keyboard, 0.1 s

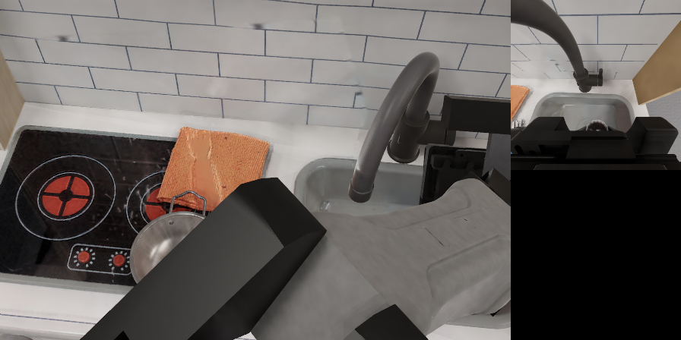R 194 561 306, 4 68 73, 100 2 -8, 40. Camera 586, 0 83 56, 100 0 0

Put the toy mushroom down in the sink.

> a1 f6 w1 x40
